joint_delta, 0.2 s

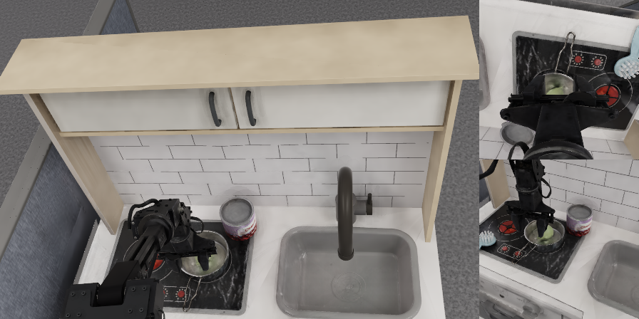R joints 8 1 32 6 55 -2, 258 42 80, 0 0 -100, -16 99 0, 37. Camera -187 -239 902, 62 21 -75, 14 -98 -16

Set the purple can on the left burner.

R452544421506535244493
